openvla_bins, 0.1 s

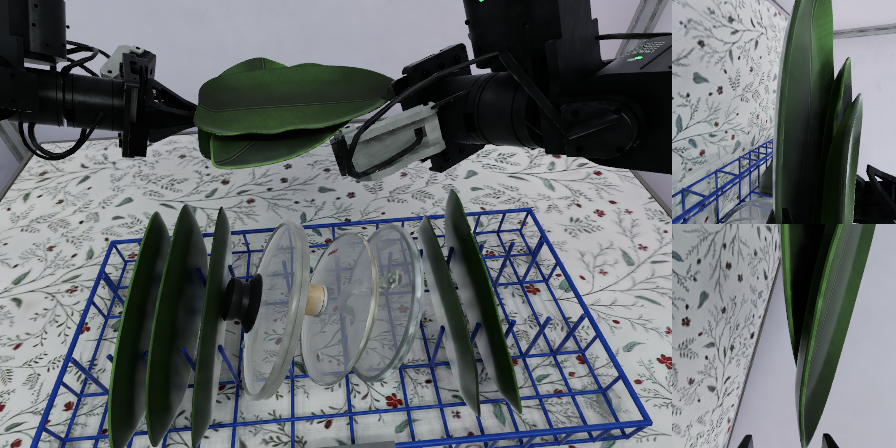R 66 -125 459, -46 -23 86, -34 -85 -40, 35. L -168 -135 520, 86 -1 50, 37 -67 -65, 2. Camera 486, -3 -68 -73

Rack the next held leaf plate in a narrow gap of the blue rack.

128 129 128 127 127 127 97 128 128 128 128 128 128 0
